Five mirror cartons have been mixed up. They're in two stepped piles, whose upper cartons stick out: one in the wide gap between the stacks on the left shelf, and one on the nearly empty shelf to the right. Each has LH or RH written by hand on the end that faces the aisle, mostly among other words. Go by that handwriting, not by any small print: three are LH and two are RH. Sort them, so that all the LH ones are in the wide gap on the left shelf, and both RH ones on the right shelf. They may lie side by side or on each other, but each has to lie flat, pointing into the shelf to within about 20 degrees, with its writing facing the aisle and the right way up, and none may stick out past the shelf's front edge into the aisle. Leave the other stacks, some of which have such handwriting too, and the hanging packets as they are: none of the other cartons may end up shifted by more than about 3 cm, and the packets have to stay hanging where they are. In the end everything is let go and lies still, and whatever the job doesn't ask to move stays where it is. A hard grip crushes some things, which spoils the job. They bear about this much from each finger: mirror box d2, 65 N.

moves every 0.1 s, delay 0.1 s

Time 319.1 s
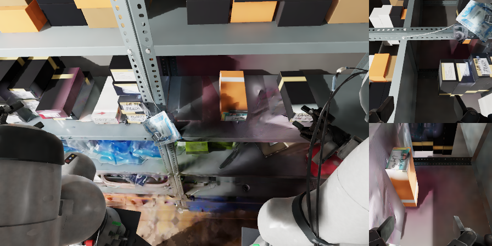C554 R590668379434499575502400500090e586564300 L390615344569500573500600500088e444566263

R478506509501499508500e490513532
R475505509501498508500e483515535
R474505509502497507500e476518538
R475504509502497505500e468521540
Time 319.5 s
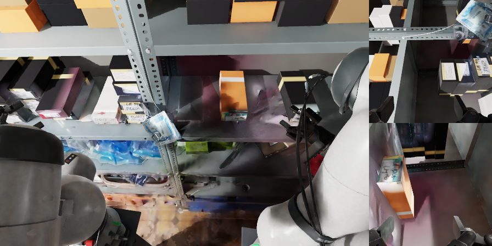C554 R580670382431489572513401498090e580571313 L390615345568500573500600500088e444566263

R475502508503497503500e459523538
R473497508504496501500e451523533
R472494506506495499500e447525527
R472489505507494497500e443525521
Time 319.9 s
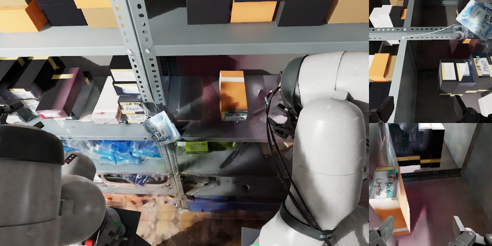C554 R568670385427484566515401493090e562580326 L390615345568500573500600500088e444566263

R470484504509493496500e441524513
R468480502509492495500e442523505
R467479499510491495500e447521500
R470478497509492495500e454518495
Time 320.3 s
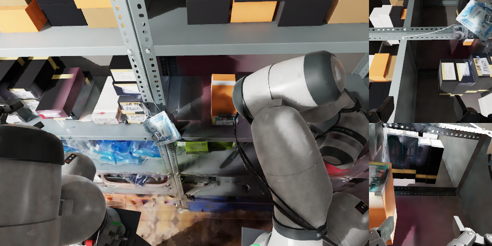C554 R554662386417481553510403480090e541589330 L390615345568500573500600500088e444566263

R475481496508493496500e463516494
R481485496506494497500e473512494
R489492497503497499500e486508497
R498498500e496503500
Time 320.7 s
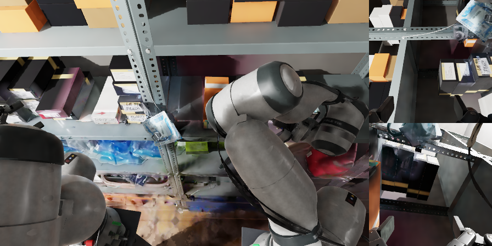C554 R544656384412481542507404471090e528594328 L390615345568500573500600500088e444566263

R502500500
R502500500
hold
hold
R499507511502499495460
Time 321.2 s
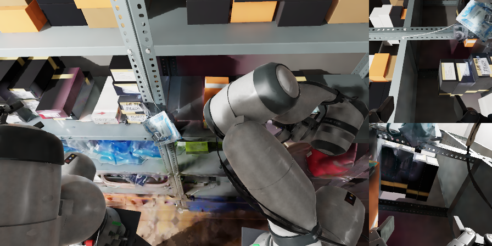C554 R545655384412480543507404471090e526596328 L390615345568500573500600500088e444566263

R497515521504498490460
R493520530504496486460
R493519531505497485460
R496513522504498490460
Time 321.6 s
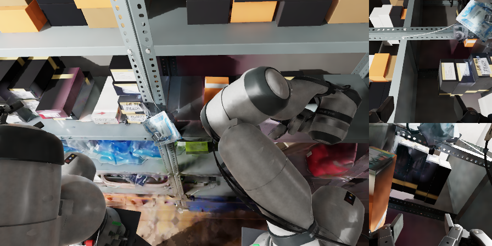C554 R543662395408494539492407465058e524600329 L390615345568500573500600500088e444566263

R495512522504498490460
R496515526506499488460
R495512524505498489461
R492511524505498490471
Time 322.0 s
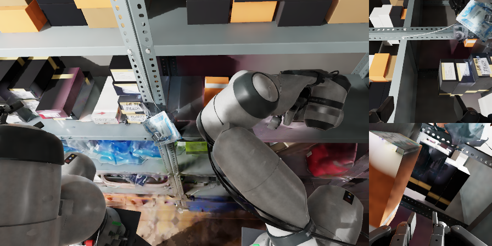C554 R540667404407505535479412458020e520605330 L390615345568500573500600500088e444566263

R494512527506499488480
R493510524505499490490
R490509525505498490500
R493509528507500489500
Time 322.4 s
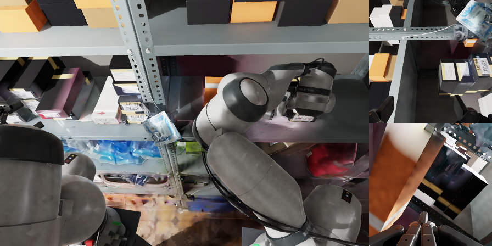C554 R537671414407516534467420450000e517609329 L390615345568500573500600500088e444566263

R493508526505499490500
R489507526505499490500
R491507529507500489500
R491506528506500490500
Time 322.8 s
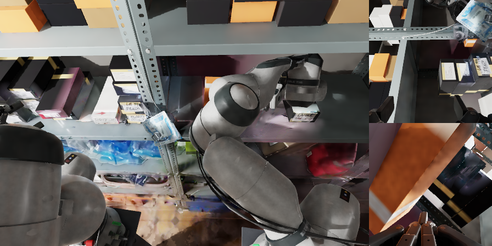C554 R533674425410527535456431442000e513613328 L390615345568500573500600500088e444566263

R487505528506500490500
R489503530507501489500
R488503530506501490500
R485502529506500490500
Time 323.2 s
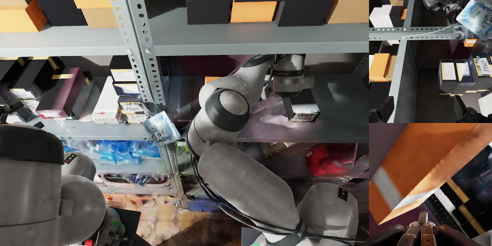C554 R527676437415537538447444436000e510617326 L390615345568500573500600500088e444566263

R487501530507501490500
R486499532507501490500
R491500519504501495500
R499504515498505496500
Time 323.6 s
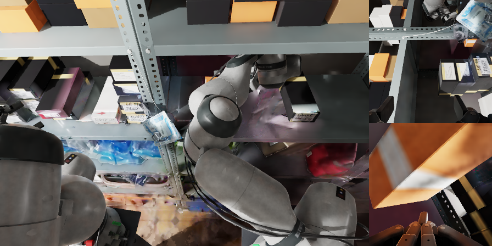C554 R521676448420544541441457432000e507620325 L390615345568500573500600500088e444566263

R505506517496509496500
R499506520496509494500
R496509512494508498500
R502510506493508501500
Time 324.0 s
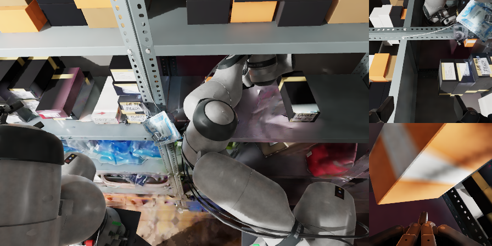C554 R521679454428551547431455443000e505622323 L390615345568500573500600500088e444566263

R505509504495507502500
R503508504496506501500
R500504503497504500500
R501504502497504501500
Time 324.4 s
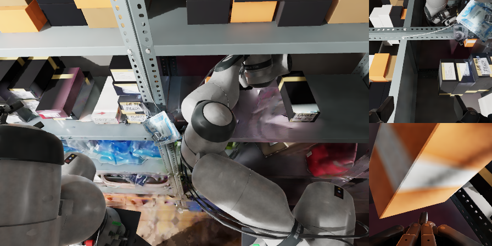C554 R522683455431553549428451451000e505623323 L390615345568500573500600500088e444566263

R502505501495505502500
R502508501495506503500
R501505501496505502500
hold
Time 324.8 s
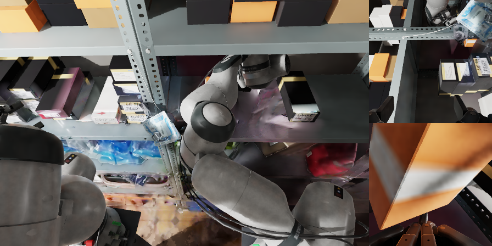C554 R522685455432554550427445460000e504623322 L390615345568500573500600500088e444566263

hold
hold
hold
hold
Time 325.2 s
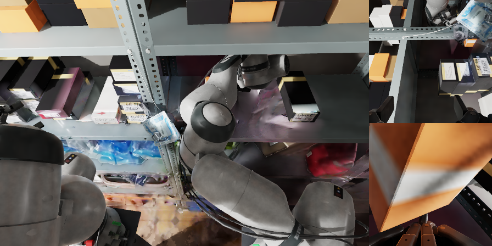C554 R522685455433554550426445460000e504622322 L390615345568500573500600500088e444566263

hold
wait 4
R500500493
R501499487
R500499483
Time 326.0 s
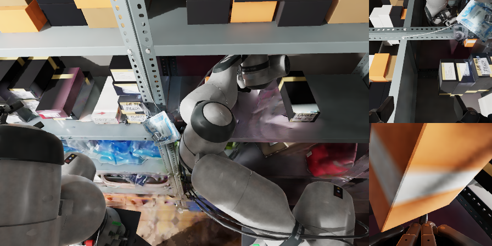C554 R523685453433554551426445461000e503621321 L390615345568500573500600500088e444566263

R498499484
R498501485
R498502484
R499503483
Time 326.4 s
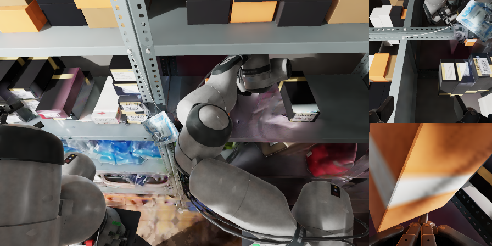C554 R522684448433553551426445461000e501619317 L390615345568500573500600500088e444566263

R498504482
R498505482
R498505481
R498505481
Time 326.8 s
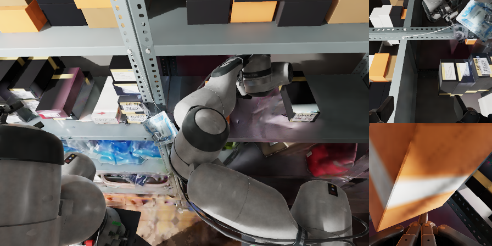C554 R522683443433553552426445461000e498618314 L390615345568500573500600500088e444566263

R498505481
R498506482
R498506482
R498506482
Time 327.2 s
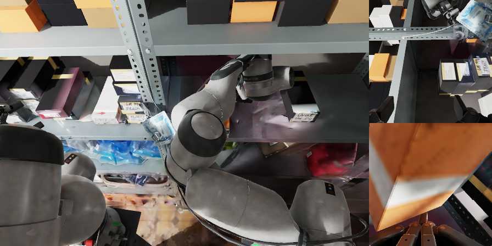C554 R522683437433553552426445461000e496616310 L390615345568500573500600500088e444566263

R498506481500499499500
R498506480
R498507480
R497506481
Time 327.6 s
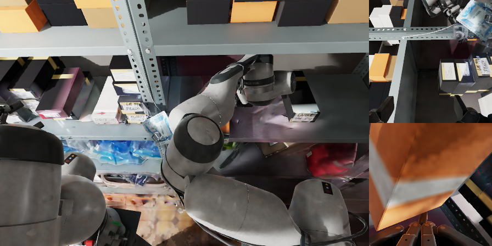C554 R521683432433552552426446460000e494615306 L390615345568500573500600500088e444566263

R497507481
R498503487
R499499493
R500484496501502501500
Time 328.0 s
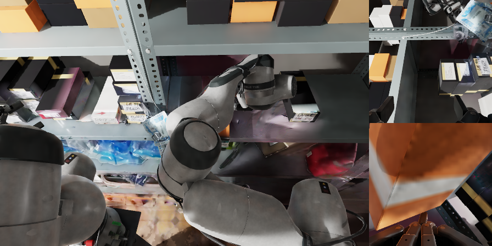C554 R521683428433553552426446460000e493613301 L390615345568500573500600500088e444566263

R501470495505507504500
R504475481502508510500
R507492467496506515500
R509500477497502511500
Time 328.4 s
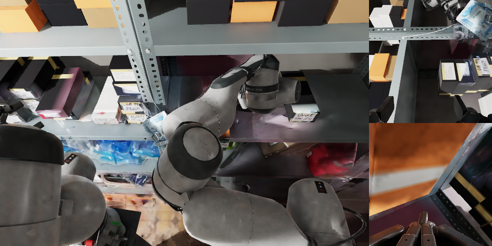C554 R522676420432545558430436467000e493607297 L390615345568500573500600500088e444566263

R511495481497502511500
R508496475495503514500
R507497476497502511500
R510496476497502511500
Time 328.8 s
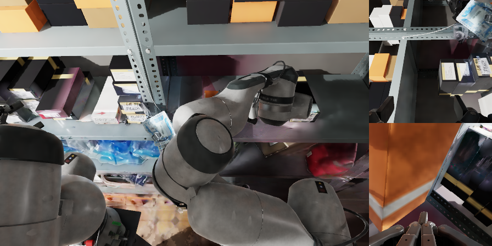C554 R527675410427536558441424473000e496600297 L390615345568500573500600500088e444566263

R508496476494503514500
R508497479496502511500
R511496477497502511500
R509497476494502513500
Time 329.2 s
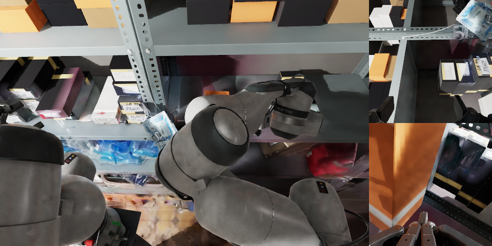C554 R529674402424528558454413481000e500594299 L390615345568500573500600500088e444566263

R509498479497502510500
R511497478497502511500
R509498476493502514500
R510498479496502511500
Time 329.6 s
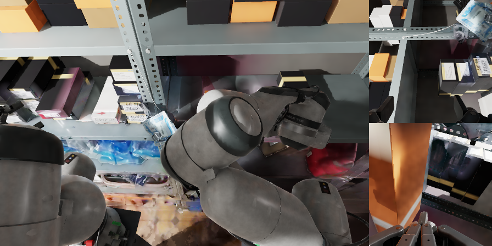C554 R533674391422519559471405491000e505590302 L390615345568500573500600500088e444566263

R512497478497502511500
R509498477494501513500
R511498480496502510500
R512497482497502509540e520492516
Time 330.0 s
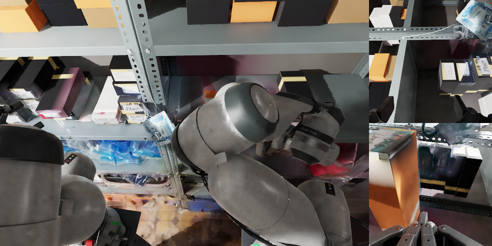C554 R538673382421509561486401498000e512587308 L390615345568500573500600500088e444566263

R506499484496500509540e519493514
R509499482497501510540
R510498486498501507540
R505500490498500505540
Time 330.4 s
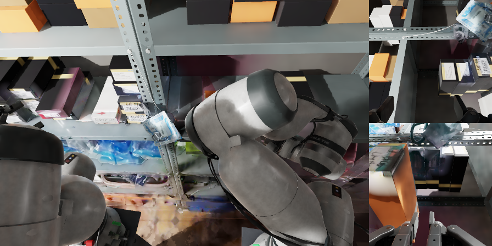C554 R541673375421503562499400503030e518585314 L390615345568500573500600500088e444566263

R503500492498500504540
R505500493499501504540
R506499493499501503540e511498508
R504499494499500503533e511497506
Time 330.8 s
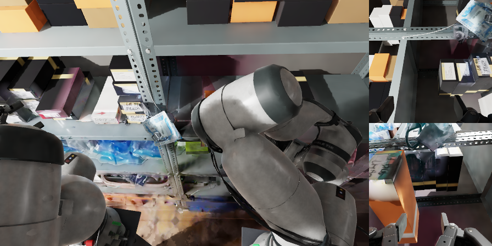C554 R542673372421500562504400506066e522586317 L390615345568500573500600500088e444566263

R504499494499500503524
R505500494499501503515
R503500496499500502505
R502500499
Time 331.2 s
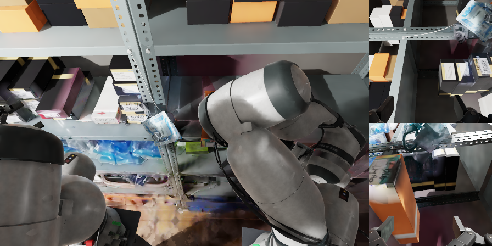C554 R543673369422498562509401508090e525585319 L390615345568500573500600500088e444566263

hold
R502500501
hold
hold
hold
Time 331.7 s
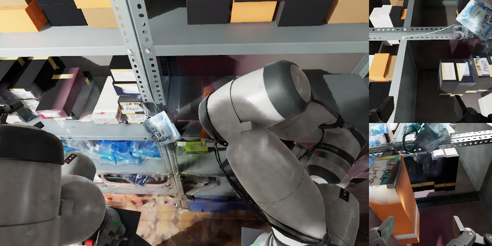C554 R543673370421498562509401508089e525585319 L390615345568500573500600500088e444566263

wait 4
R501502499e502499501
R502508498498501500500e508498504
R503518496496502501500e517497509
R503525493495502501500e527495512
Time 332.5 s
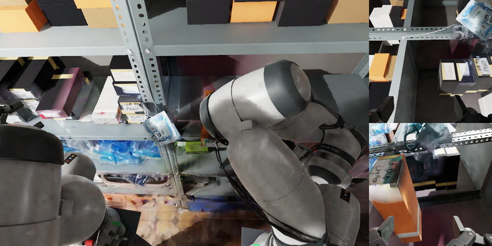C554 R544677369422500563509401511089e528585321 L390615345568500573500600500088e444566263

R503528491494501501500e536493514
R501528490494500501500e542491513
R497526489496499501500e547490511
R493523488498498501500e550490508
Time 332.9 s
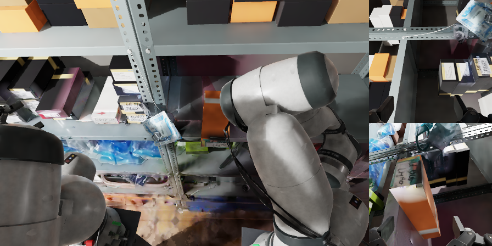C554 R544688364423504563511403520089e542583326 L390615345568500573500600500088e444566263

R492517489500497501500e552490504
R490511492502495500500e552488498
R489506493504494499500e549487492
R490501495506494498500e546487488
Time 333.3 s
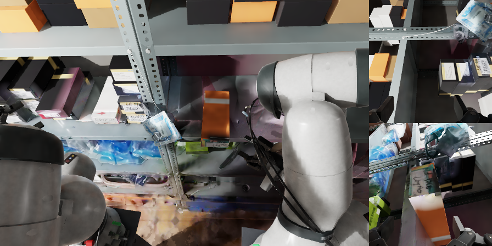C554 R541694360419502559511402519089e561579326 L390615345568500573500600500088e444566263

R493497497508494497500e542488485
R496495499509494495500e536488482
R498494501510494494500e530489482
R499495501509494494500e524490483
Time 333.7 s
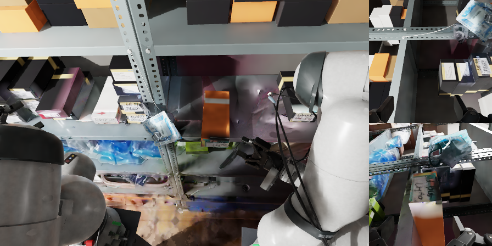C554 R539692360415500553504400507089e576575321 L390615345568500573500600500088e444566263

R501496501508495495500e519493486
R502497501506497496500e513495489
R501498499504498497500e507496492
R499499499502499498500e502497495
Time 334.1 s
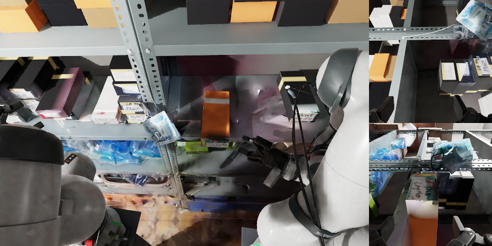C554 R540691361413500549499400499089e582573317 L390615345568500573500600500088e444566263

hold
hold
hold
hold
R485503502499501500500
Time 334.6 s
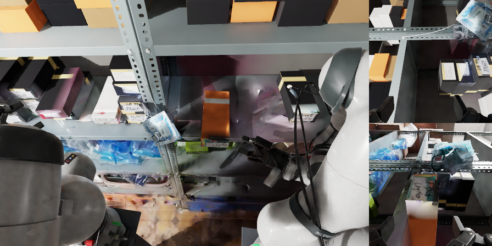C554 R540691361412501548498400498089e582573316 L390615345568500573500600500088e444566263

R474505503498502502500
R475505503
R483503506
R489500509
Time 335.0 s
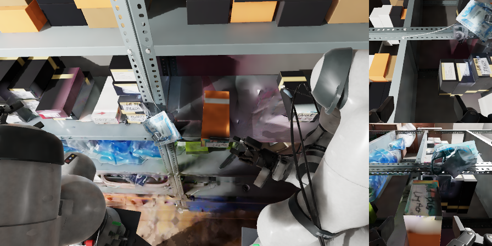C554 R531692362413500550500400500089e579573318 L390615345568500573500600500088e444566263

R485500508
R488501505
R493501505
R495500506
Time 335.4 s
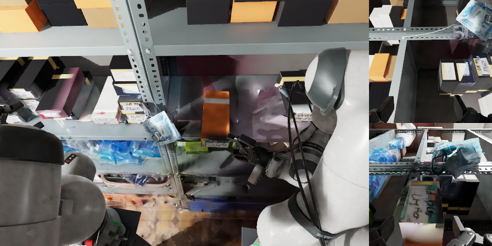C554 R527692364413500550500400500089e577573319 L390615345568500573500600500088e444566263

R493500506
R493501506
R494501506
R494500506
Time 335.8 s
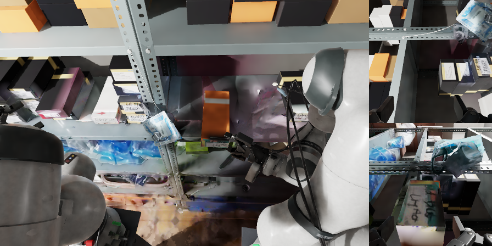C554 R524692366413500550500400500089e576573319 L390615345568500573500600500088e444566263

R494500504
R497501502
hold
hold
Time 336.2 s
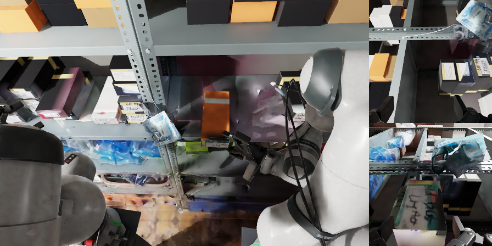C554 R523692367413500550500400500089e575573319 L390615345568500573500600500088e444566263

hold
R501500501499500500460
R501500501499500500460
R500500501500500500460
R499500500500500500460
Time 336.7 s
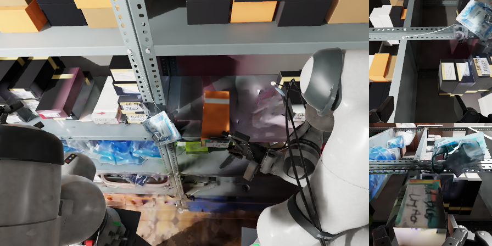C554 R523692368413500550500400500067e575573319 L390615345569500573500600500088e444566263

R499500500500500500460
R500500500500500500460
R500500500500500500460
R500500500500500500460
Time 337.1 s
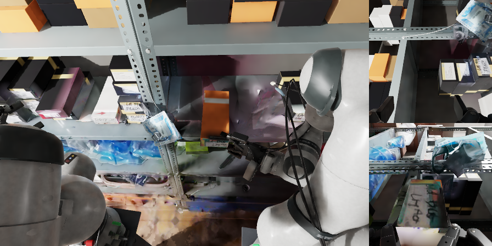C554 R523692368413500550500400500062e575572318 L390615345569500573500600500088e444566263

R500488498
R500476497
R504459484500494500490
R509452472500487500490
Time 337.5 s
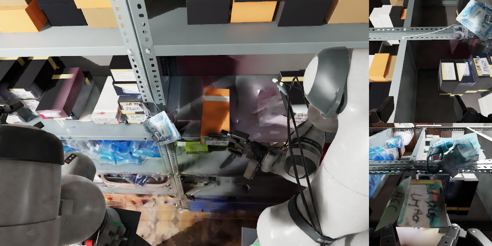C554 R522684365412500547500400500062e574567309 L390615345569500573500600500088e444566263

R514450467500485500490
R514451468500487500490
R510452466500486500490
R510451467500486500490
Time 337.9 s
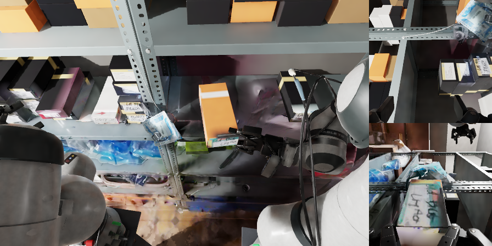C554 R527663352404500527500400500062e572557284 L390615345569500573500600500088e444566263

R512452468500486500490
R511452466500486500490
R508453464500485500490
R507454464500484500490
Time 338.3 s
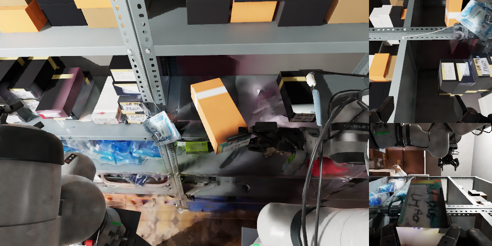C554 R531643338400500507500400500062e569554262 L390615345569500573500600500088e444566263

R497459463500482500490
R490463462500481500490
R475467466500481500490
R467469471500482500490
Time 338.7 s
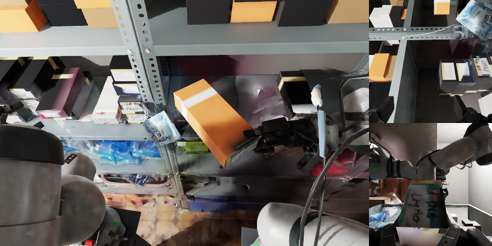C554 R526627322402500479500400500062e565556250 L390615345569500573500600500088e444566263

R465477481500487500490
R468484489500492500490
R471486491499495500490
R479490493500497500490
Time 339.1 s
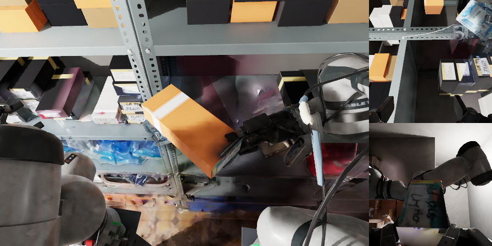C554 R512620315407500464500400500062e563558243 L390615345569500573500600500088e444566263

R477493497
R472495500
R462495497500499500490
R474496499
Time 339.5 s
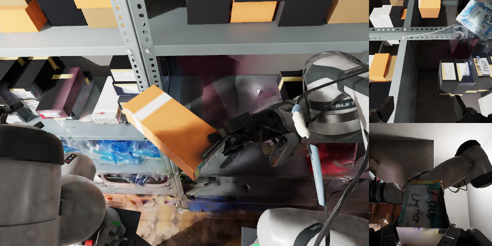C554 R500617313408500462500400500062e562559238 L390615345569500573500600500088e444566263

R477496503
R472496505499503500490
R461496503e494504491
R473497501
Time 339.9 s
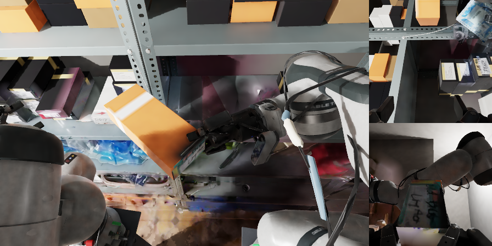C554 R488616314407500463499400500062e562560236 L390615345569500573500600500088e444566263

R477497506500503501490
R473497511500505501490
R463498510500505500490
R474498507500503499490
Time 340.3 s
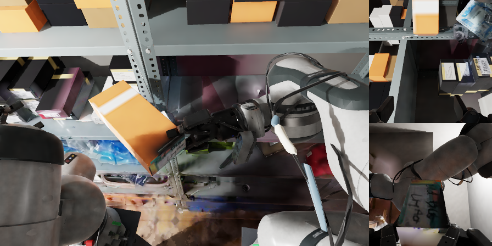C554 R477615316405500467500400500062e561561234 L390615345569500573500600500088e444566263

R477497511500505500490
R473496515500506501490
R464498515500507500490
R475498511500504500490
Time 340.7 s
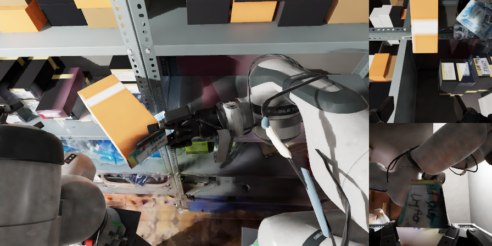C554 R465614321403500474500400501062e560561234 L390615345569500573500600500088e444566263

R478497513500505500490
R474498516500506500490
R464498517501508500490
R475498511501505500490
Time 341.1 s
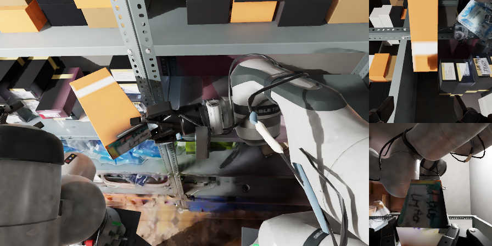C554 R454614326402500482500400500062e559560237 L390615345569500573500600500088e444566263

R478498513500505500490
R474498516500507500490
R464498518500508500490
R474499511501505500490e498496513
